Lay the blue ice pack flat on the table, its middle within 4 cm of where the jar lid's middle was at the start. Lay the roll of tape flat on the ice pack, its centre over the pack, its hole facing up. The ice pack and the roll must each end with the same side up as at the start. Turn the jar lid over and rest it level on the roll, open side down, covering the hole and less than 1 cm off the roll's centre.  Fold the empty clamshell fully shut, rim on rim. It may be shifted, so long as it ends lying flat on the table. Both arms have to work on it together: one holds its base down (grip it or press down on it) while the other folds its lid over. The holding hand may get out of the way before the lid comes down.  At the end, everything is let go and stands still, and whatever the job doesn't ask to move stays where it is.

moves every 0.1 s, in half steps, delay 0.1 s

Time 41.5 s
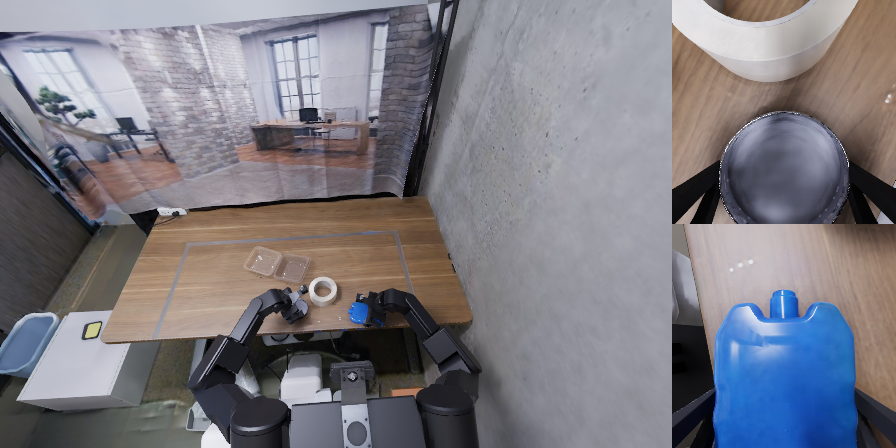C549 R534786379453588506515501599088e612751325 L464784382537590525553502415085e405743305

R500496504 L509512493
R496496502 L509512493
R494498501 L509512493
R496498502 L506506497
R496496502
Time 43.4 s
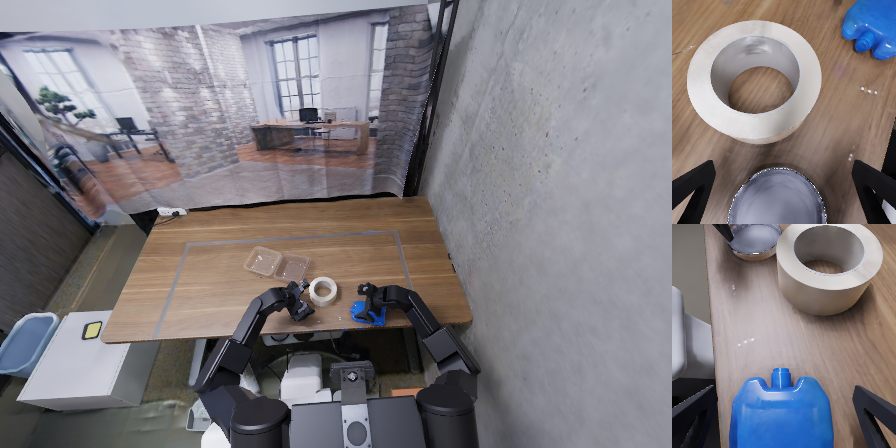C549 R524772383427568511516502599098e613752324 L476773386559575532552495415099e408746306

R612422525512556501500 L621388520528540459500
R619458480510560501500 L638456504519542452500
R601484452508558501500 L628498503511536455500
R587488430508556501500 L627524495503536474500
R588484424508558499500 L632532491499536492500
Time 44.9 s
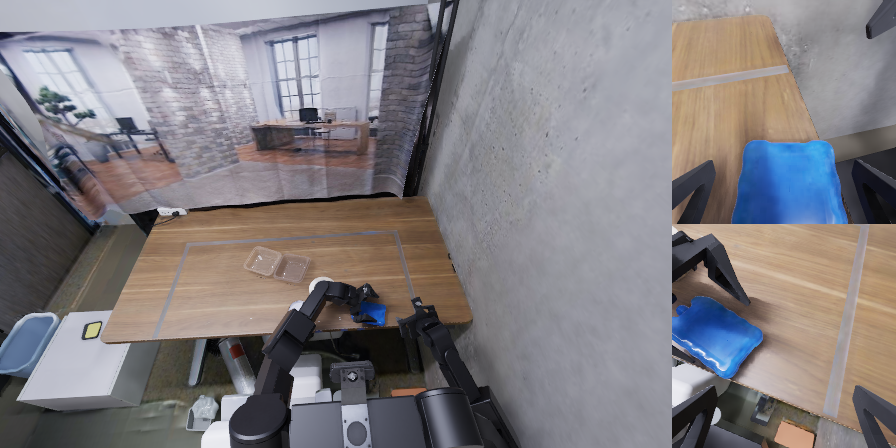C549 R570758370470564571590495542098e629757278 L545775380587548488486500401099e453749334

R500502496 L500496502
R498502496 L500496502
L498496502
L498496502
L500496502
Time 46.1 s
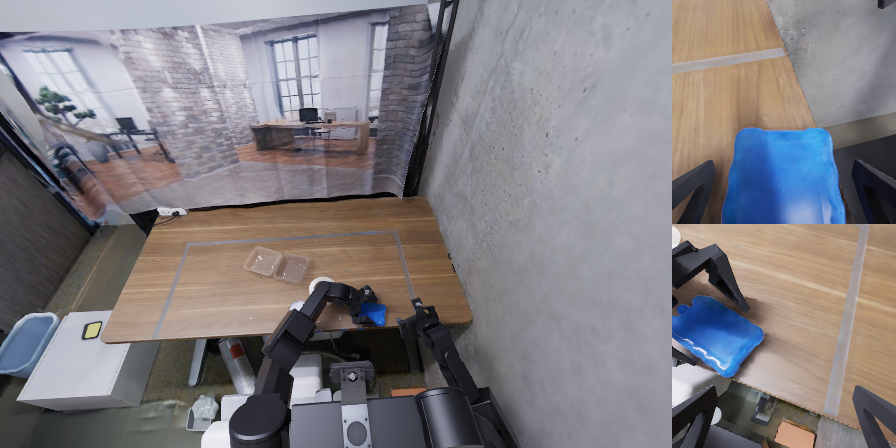C549 R570758369470564571590495542098e629757277 L543781378580559487485499401099e453748334

L475524506508502525500
L475514510506500519500
L483504510505500511473e485482513
L491494505504502502473e487482511
L491492505504502502484
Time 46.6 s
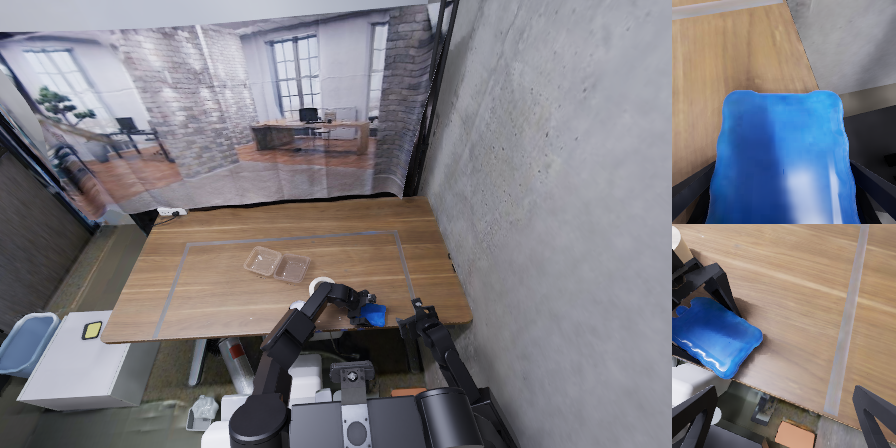C549 R570758369470564571590495542098e629757277 L540786378571569488485499401088e452747335

L495492506504500502486
L495492506504500500486
L497492506502500500486
L495494506
L500494504
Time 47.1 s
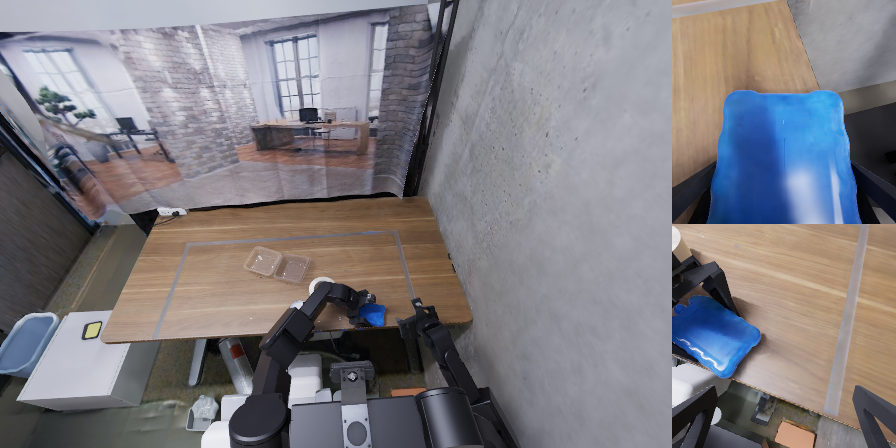C549 R570758369470564571590495542098e629757277 L539786379570570489485499401087e451746336

L500496504
L500496502
L502496502
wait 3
L496474500
L490448499
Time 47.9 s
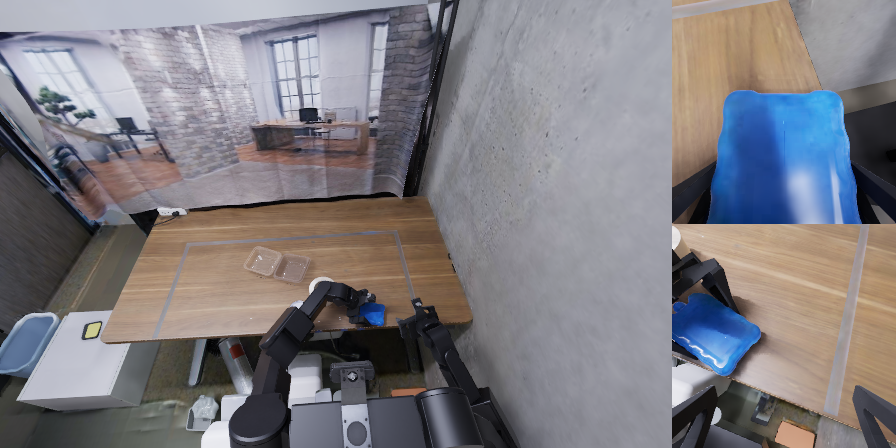C549 R570758369470564571590495542098e629757277 L539784379570570488485498401087e448746335

L459420506504478500490
L433406511506456501490
L405414501506446497490
L401436490502440496490
L399444490503440494490
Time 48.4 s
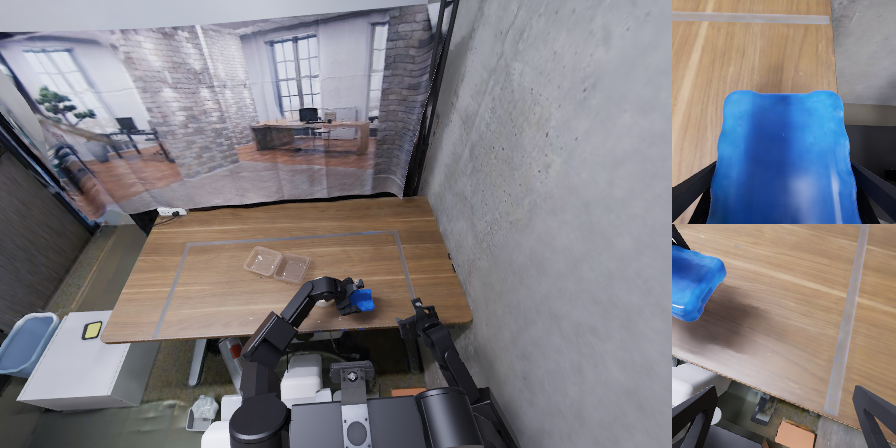C549 R570758369470564571590495542098e629757277 L520765384567572517525499403087e434748326

L392440497505440494490
L379448506504436498490
L375456508504436498490
L373468507502438498490e446504440
L370476509502438498490e447496448
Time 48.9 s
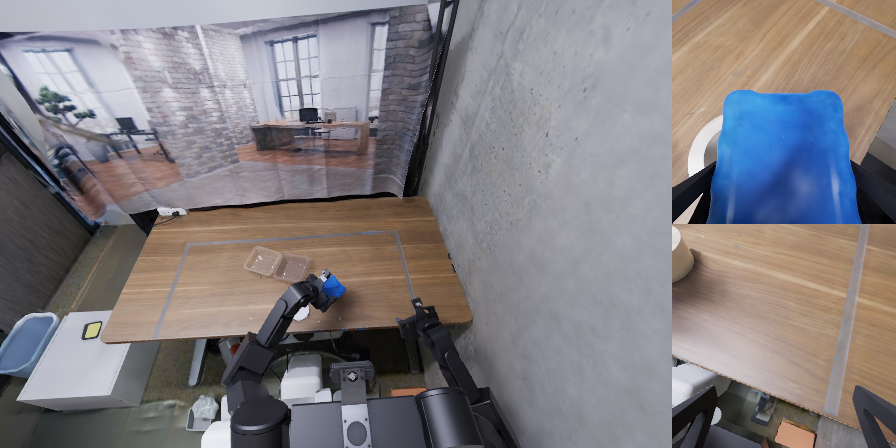C549 R570758369470564571590495542098e629757277 L494753387551571549570499429087e422754311

L362482512502438502490
L368490513500438500490
L370498513500438500490
L366502515498438498490e470490475
L362510516498436498490e470484481
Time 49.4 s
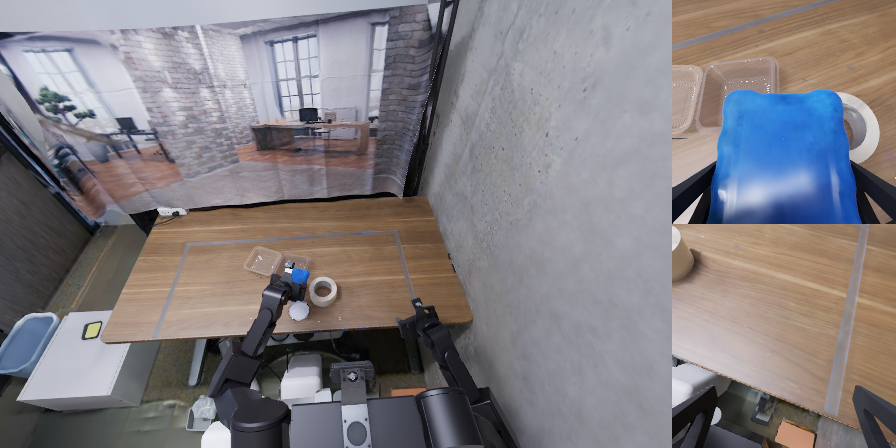C549 R570758369470564571590495542098e629757277 L457748393513570571599498484087e414753303

L355516520498436504490
L363528524494436501490
L358530528496434500490
L360536530498434498490
L366546531498434498490
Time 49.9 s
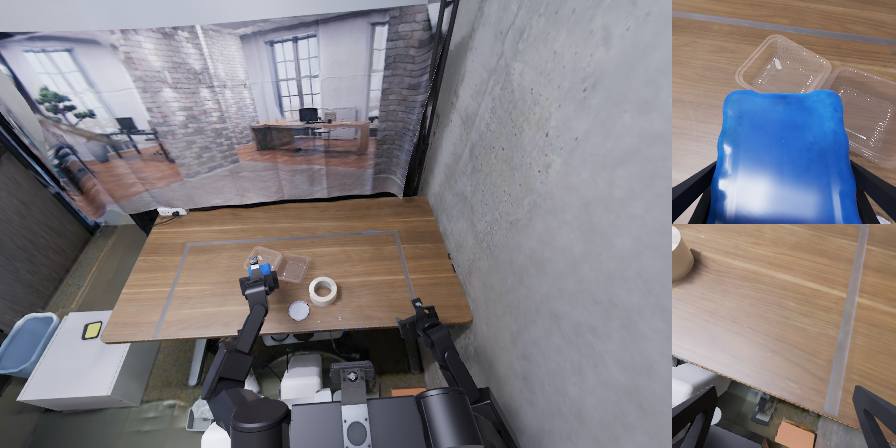C549 R570758369470564571590495542098e629757277 L422751398472569567592500539087e412751303

L379570528494436497490e523498534
L383584526494438495490e532500541
L399606522492452499490
L422626516492464497490
L453628505490480495490
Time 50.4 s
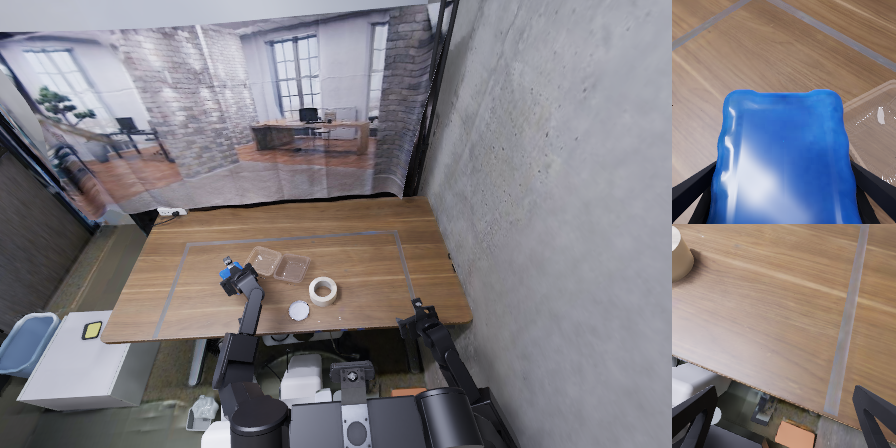C549 R570758369470564571590495542098e629757277 L396768405445567550566498575087e417752310

L472614497490490495490
L486582495494496497490
L495572487492498497490
L501550486494498497490
L504538484494498497490
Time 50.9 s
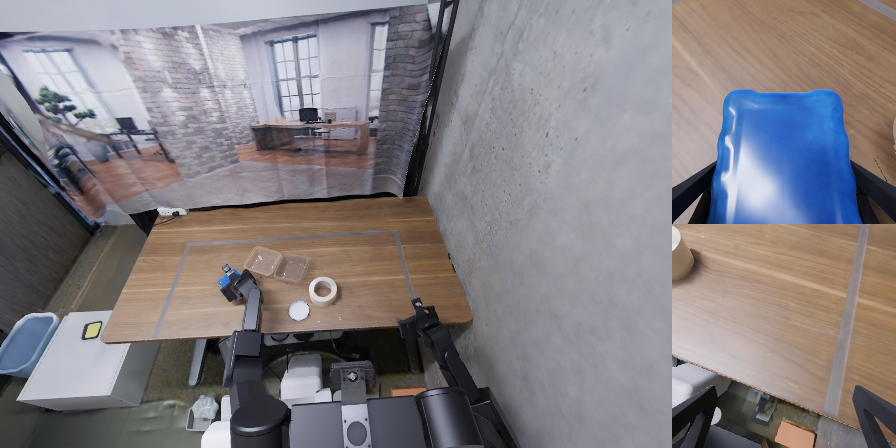C549 R570758369470564571590495542098e629757277 L392781407444569547563499577087e422754311

L503530486494500497490
L503526488
L501526488
L501526486
L501522488
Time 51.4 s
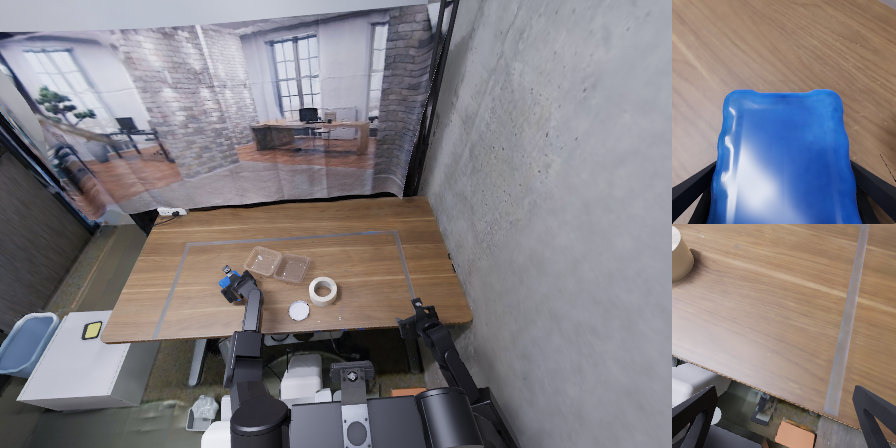C549 R570758369470564571590495542098e629757277 L392783406445570546563499577087e422755311

L503514494
L502504500
hold
hold
hold
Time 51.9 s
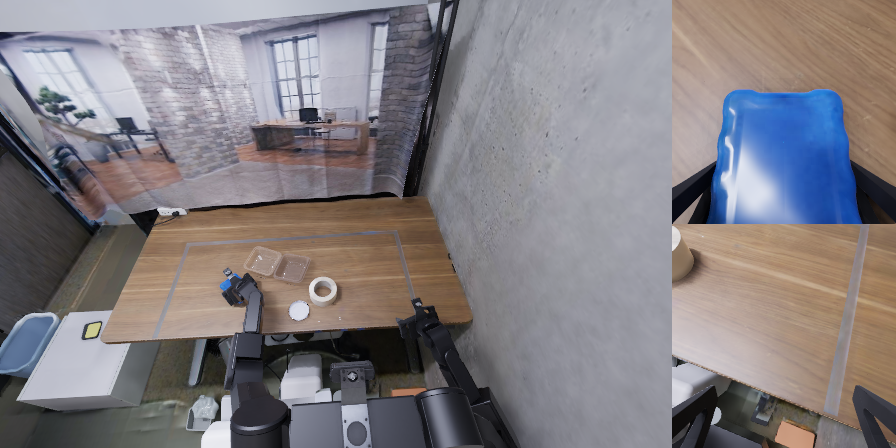C549 R570758369470564571590495542098e629757277 L393786405445571544563500578087e423756310

hold
L500498500500500500514
L500498500500500500514
L487482509509500511512
L476464520520500522500
L476434522523498528500
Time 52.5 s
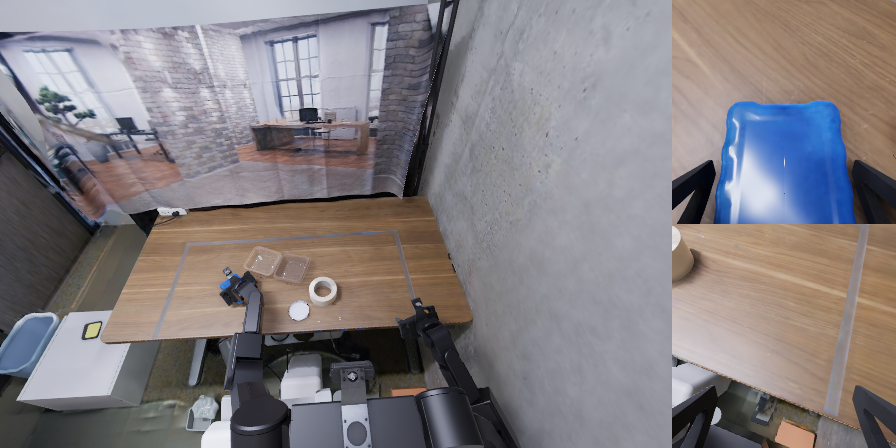C549 R570758369470564571590495542098e629757277 L389782407440563549563500578099e423756310

L484412520523500530500
L549416515511516515500
L602426504496528502500
L637440502492544499475
L642468490486550499475
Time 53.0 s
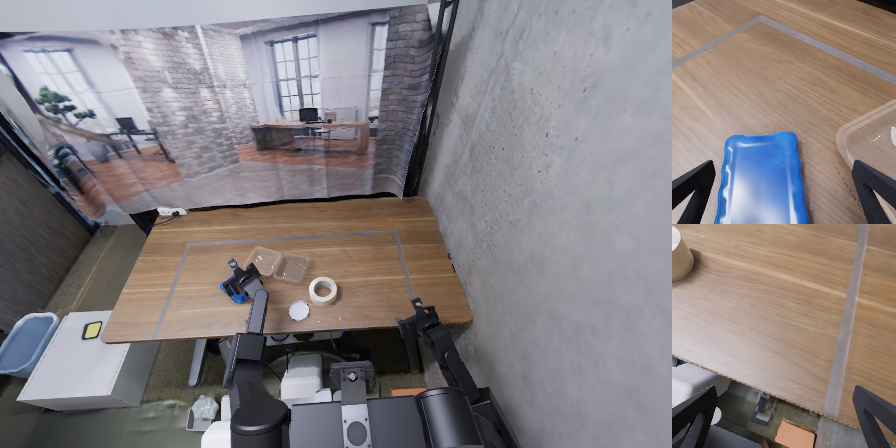C549 R570758369470564571590495542098e629757277 L404765410444556561574502567089e422756310

L637486480482550498486
L641488482482550498500
L642486484484548496500e510506501
L642490484484546496500e517508508
L646496483485546492500
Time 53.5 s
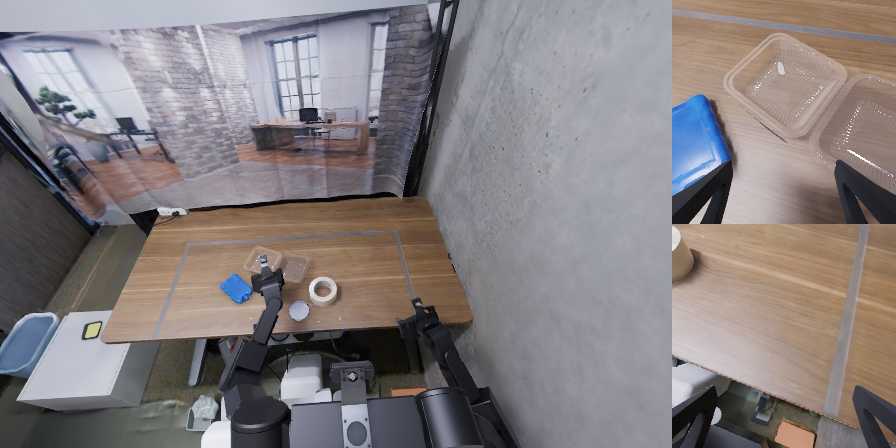C549 R570758369470564571590495542098e629757277 L436762407472568567595508532074e422756309

L658498484485548492500
L650492485486546495500
L652488489486546495500
L650486491486544495500
L650490489486544495500
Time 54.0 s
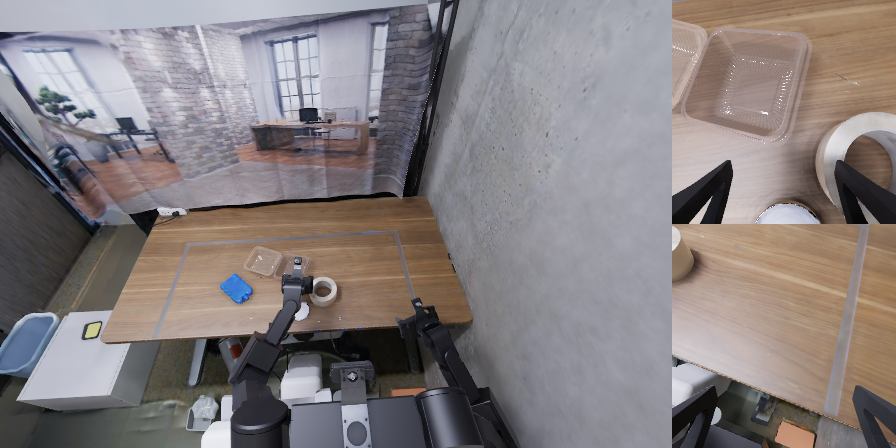C549 R570758369470564571590495542098e629757277 L472764402503580560600503492074e429756315

L634500489490536497500e540484546
L618512490490528497500e538484542
L581524494494514501500
L561530496
L530522497
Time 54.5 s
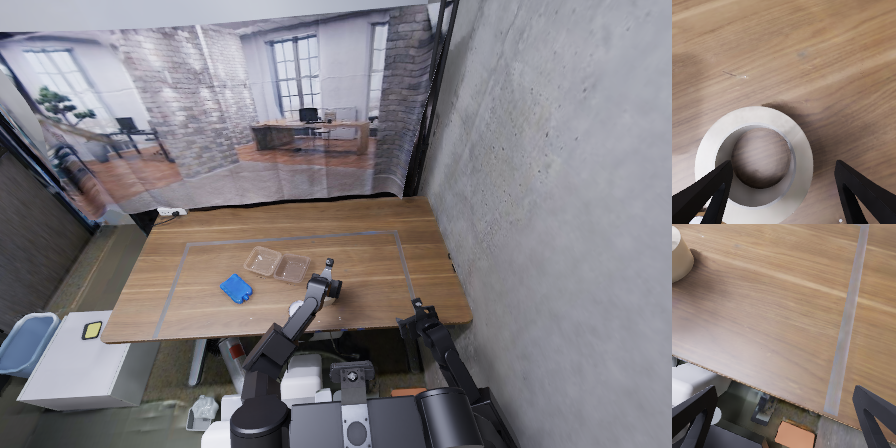C549 R570758369470564571590495542098e629757277 L498765401517582554596499472074e438755323

L513518495e501496506
L498514496e492494503
L498512496
L490506501
L490506501
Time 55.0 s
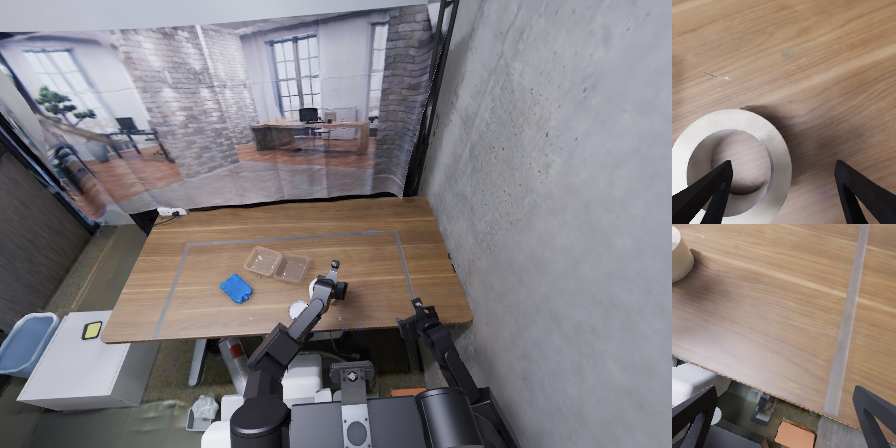C549 R570758369470564571590495542098e629757277 L501767400518583553596498471074e441755324

L492506501
L496502502
hold
hold
hold
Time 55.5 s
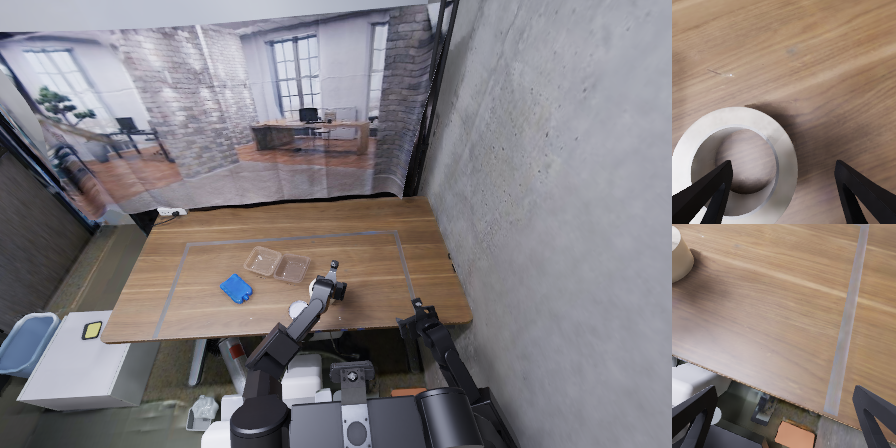C549 R570758369470564571590495542098e629757277 L500767400516583553596500471074e440755324

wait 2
L501520506
L503540514
L501558510
L506566503
L507564493e501510490
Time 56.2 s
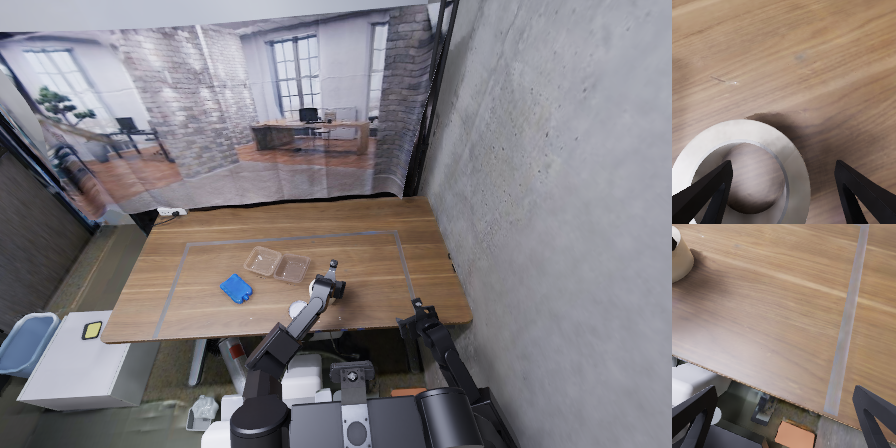C549 R570758369470564571590495542098e629757277 L499772404515582556596501472074e440755324

L510560485492502499500e501510490
L508536485
L499522490
L499516490498500500460
L499514490498500500460
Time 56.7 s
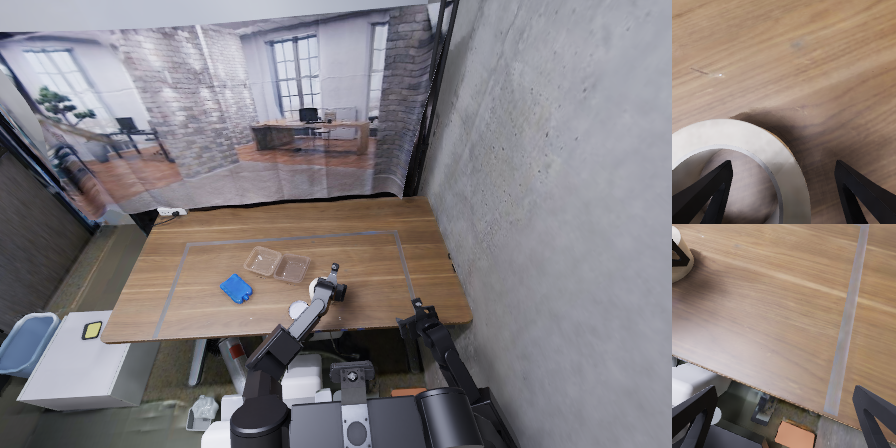C549 R570758369470564571590495542098e629757277 L500778404516582554596500471061e440755323

L499514488496500500460
L501514488496500500469
L501512490498500500484
L503510492498500500488
L503512490498500500488
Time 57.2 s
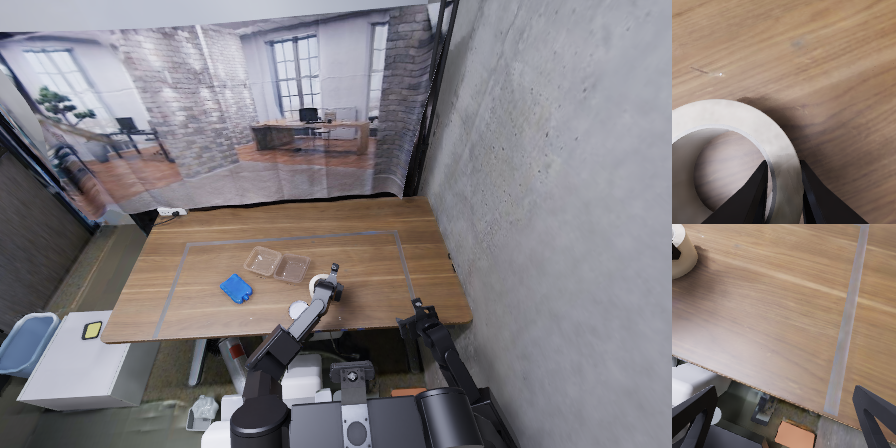C549 R570758369470564571590495542098e629757277 L500778404516582554596500471022e440755323

L503512492498500500488
L503510492
L503512492
L503510492
L503512492
L503510494
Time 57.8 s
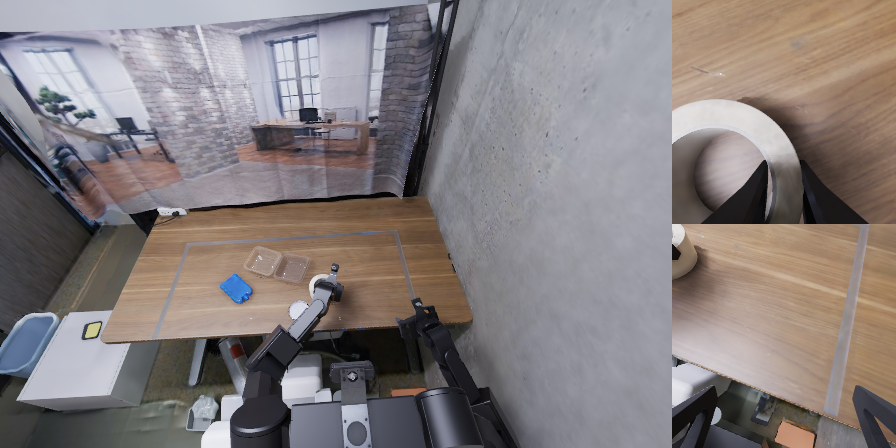C549 R570758369470564571590495542098e627758278 L500778403516582555596500471022e440756323

L501510494
L501510494
R474502503 L499482494
R445502507500498498500 L499454494
R395492510498486500500 L490406501502498500490
R372480515496478500500 L479360512508496499490
R359474518490472495500 L453328525518490498490
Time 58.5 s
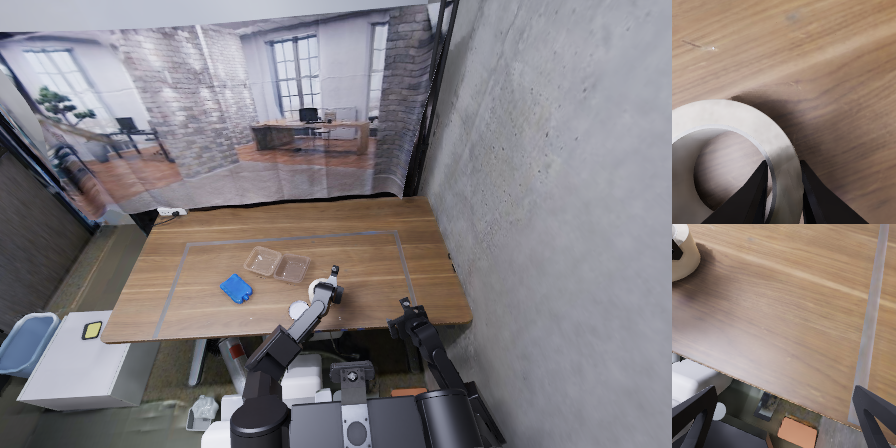C549 R558760369470567567589494546098e621762286 L500776397515588545596498472023e438754323

R361478518485470490500 L432308535526484497490e436410552
R369484521483470486500e431482650 L404332531526480497490e412402537
R379490522480474484500e470426674 L385362525526480503490
R381498520480472480500 L377398520520480502490
R387502525487468473500 L378418516516482502490e411428483
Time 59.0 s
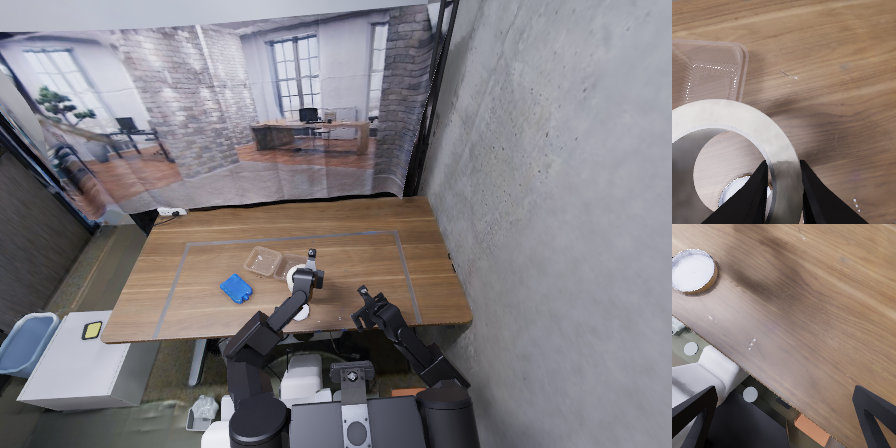C549 R521754372460580545572498570098e602758322 L475750400506584553600499490022e421739326

R385514527488470479500e435408628 L369430521512480501490e414430477
R375516528493470485500e412434598 L357430528514478505490
R367520525498468496500 L364448531510480501490
R371526525502468504500 L362466532508480499490
R378538530501472510500 L354486532506480501490e440450462
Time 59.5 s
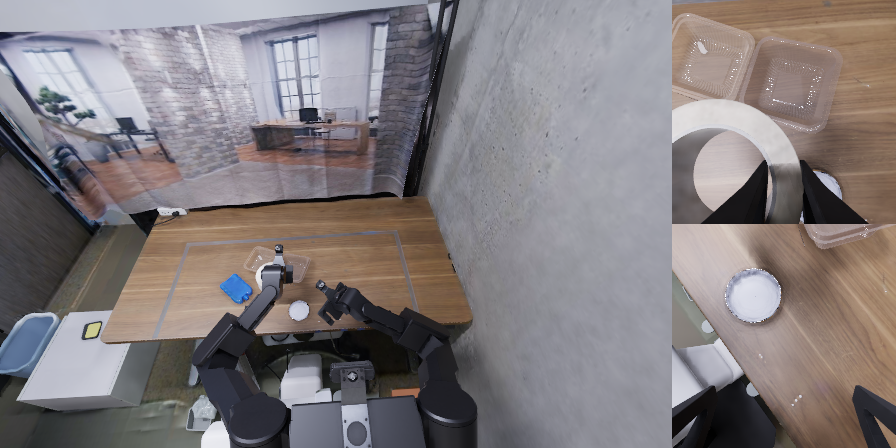C549 R489757375453583529547496588098e585742347 L445747402498584554600499505022e404730317

R382542532503472512500e429476529 L355504528504480500490e444452460
R384552535501474512500e425474527 L355518526505484507490
R392560537503474510500 L370520533508490503490
R410574535498478504500 L387544529506492501490
R428582533494482495500 L393560527504492500490
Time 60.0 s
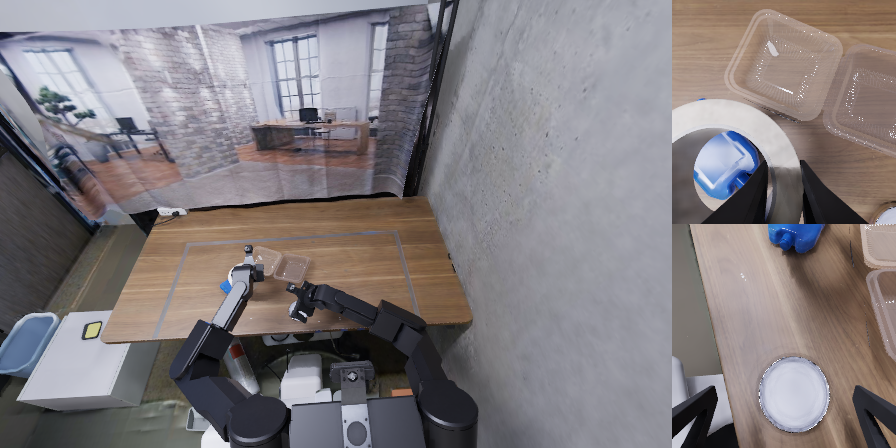C549 R461766378435574516522499598098e569740352 L418758406493584553599500512022e396726309

R460570536497496494500 L422556520504494498490
R481560532499504494500 L444542518506494499490
R500538518501504494500 L472518519508496499490
R507522513499504494500 L488506519506496499490
R503506506 L495506514
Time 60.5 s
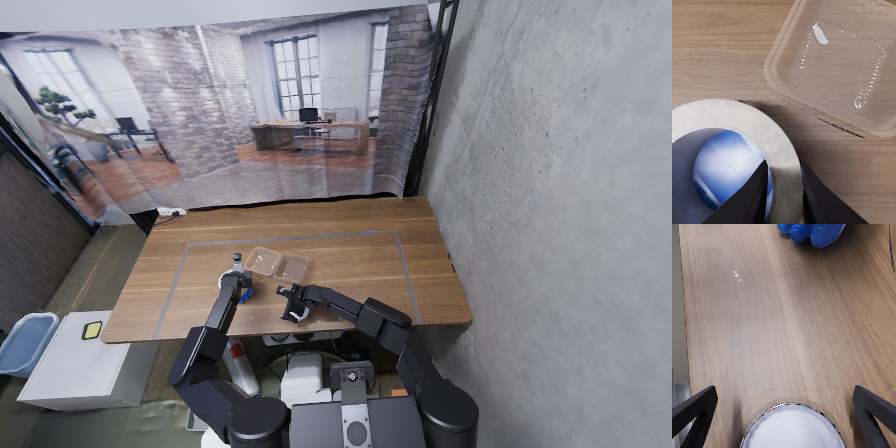C549 R452778382435575510516501599098e557737353 L405772409492583555599500515023e395729306

R501504506 L499504508
R501504506 L499504508
R501502506 L501504508
R502502504 L499504506
R502502504 L499504506
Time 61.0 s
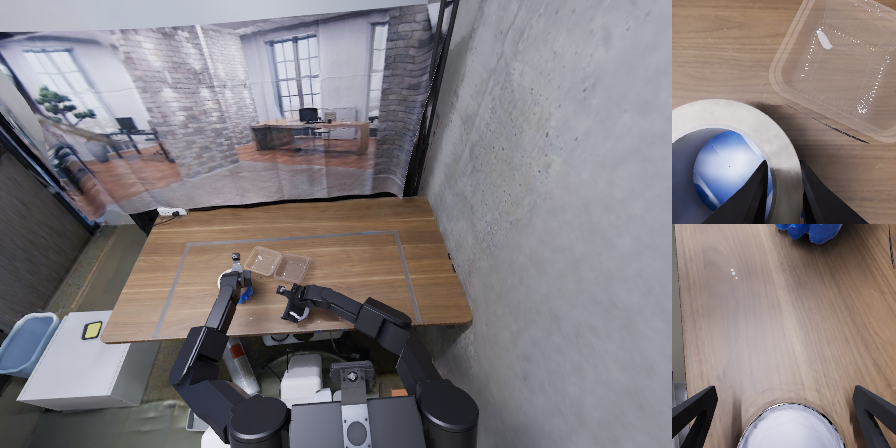C549 R452779382435576510517501599098e557737353 L404772409492583555599500515022e396729306

L499504506
L499504506
L499504506
L499504508
L499504506
L499504506
L499504506
R514510499499500488500 L499502506
R528522499496500476500 L499504506
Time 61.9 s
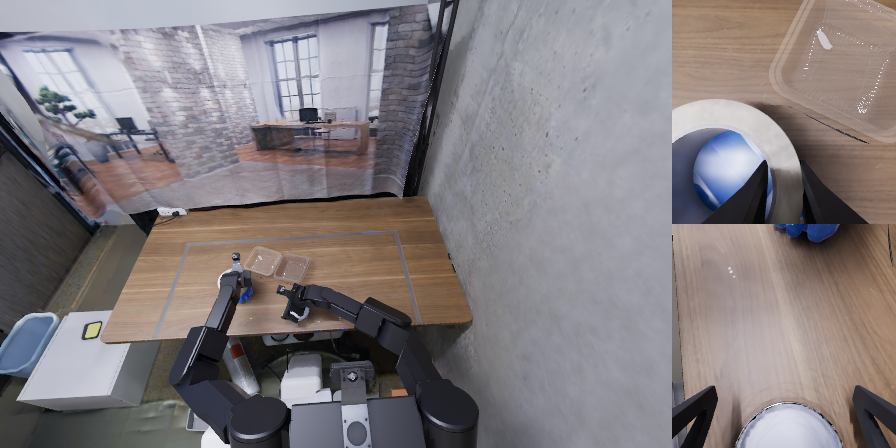C549 R453780382438578510517500599098e557737353 L404772409492583555599500515022e396729306

R540528498495500467500 L501504506
R551530497494500461500 L499504506
R543524494495500469500 L501504506
R532516497496500480500 L501504506
R516508498497500490469 L501504506
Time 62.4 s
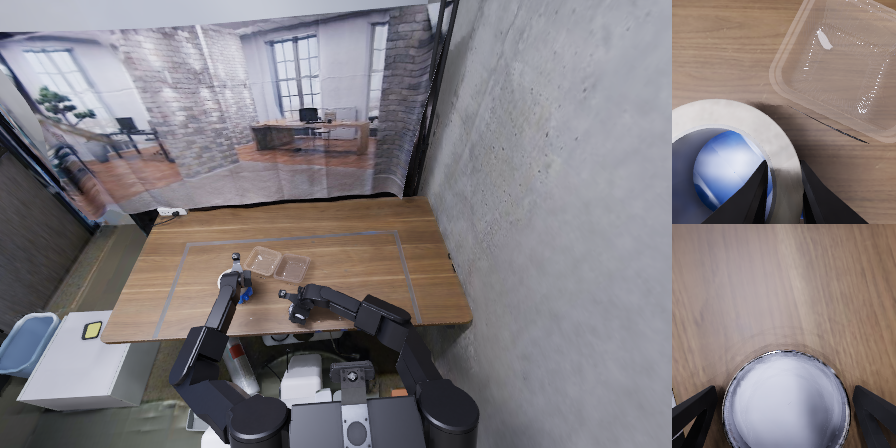C549 R463786380462592506516500599098e556734354 L404772409492583555599500515022e396729306

R508502503500500498469 L501504506
R504502502500502500481 L501504506
R504502500500502500484 L501504506
R504502500500500500484 L501504506
R504502498500500500484 L501504506
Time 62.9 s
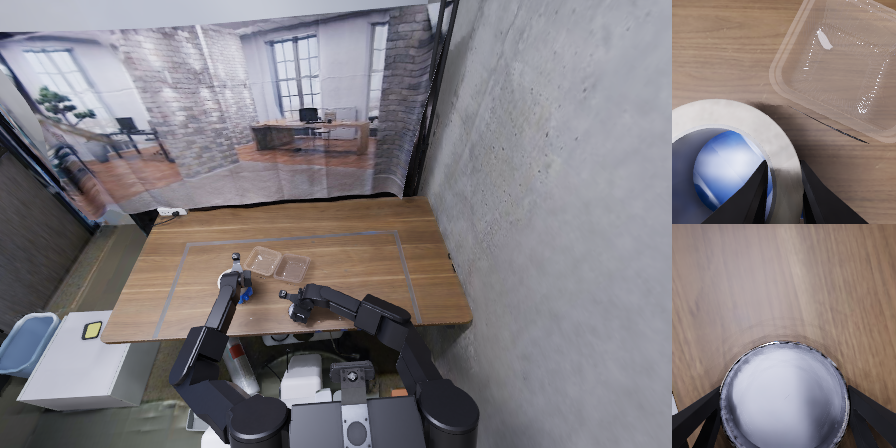C549 R464786381463593506517500599085e556734354 L404772409492583555599500515022e396729306

R504502500 L501504506
L501504506
L501502506
L501504506
L501504506
L501504506
L501504506
L501502506
L501502506
R498474500 L501504506500498500540
R498448500 L501502506500500500540
R490414501490508519490 L505472507500500500540
R489392513482518538490 L505428509502500500524
